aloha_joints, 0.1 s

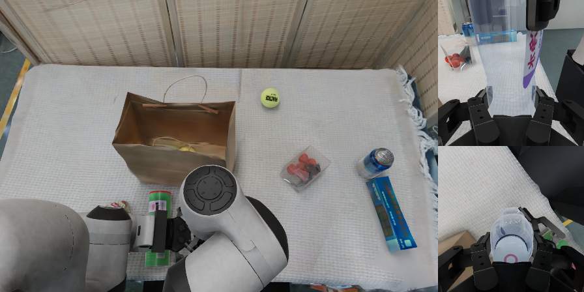R joints 43 -20 -3 -154 0 134 123, 300 3 207, -2 2 -100, -78 63 3, 52. L joints -13 10 6 -161 -95 111 127, 297 6 105, 1 -94 -35, -100 0 -4, 55. Camera 209 -13 906, 39 0 -92, 1 -100 1
[-0.233, 0.175, 0.102, -2.802, -1.664, 1.932, 2.218, 0.64, 0.750, -0.343, -0.053, -2.680, 0.007, 2.331, 2.150, 0.61]

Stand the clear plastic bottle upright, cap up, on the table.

[-0.232, 0.147, 0.100, -2.813, -1.668, 1.927, 2.214, 0.19, 0.744, -0.349, -0.032, -2.667, -0.010, 2.310, 2.198, 0.14]
